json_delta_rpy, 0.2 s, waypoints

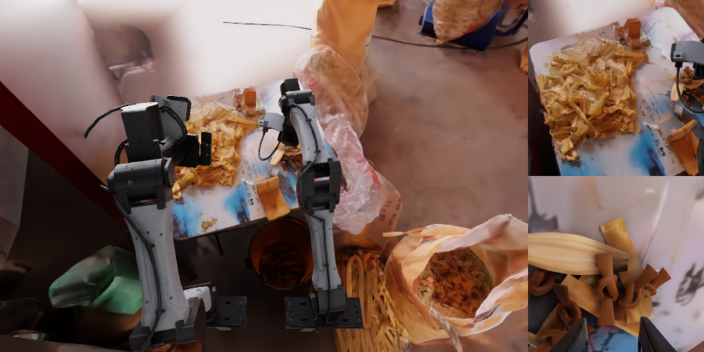R 525 -74 83, 19 4 -98, 94 -29 17, 31. L 307 178 399, 77 -7 -63, -10 -100 -1, 98. Camera -101 0 974, 48 1 -88, 1 -100 0

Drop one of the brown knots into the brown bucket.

{"right": {"position": {"x": -6.8, "y": -5.3, "z": -10.3}, "rotation": {"roll": 0.2, "pitch": 3.0, "yaw": 1.6}, "grip": 0.33}, "left": {"position": {"x": 0.0, "y": -0.2, "z": 0.0}, "rotation": {"roll": 0.0, "pitch": -0.1, "yaw": 0.0}}}
